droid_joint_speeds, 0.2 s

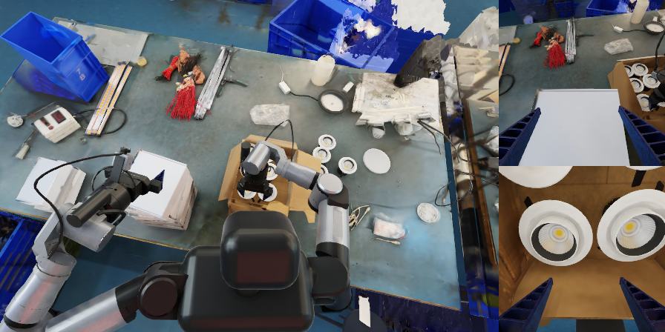R joints -80 -30 66 -76 -88 90 -17, 339 -38 113, -19 3 -98, -20 -98 0, 85. L joints 66 78 102 -141 107 51 74, 342 313 454, 79 -22 -57, -30 -95 -5, 103. Camera 24 6 1213, 39 -2 -92, -1 -100 2

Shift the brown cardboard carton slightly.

[0.13, -0.09, 0.02, -0.39, 0.07, -0.09, 0.27, 0.17, 0.00, 0.00, 0.00, 0.00, 0.00, 0.00, 0.00, 0.00]
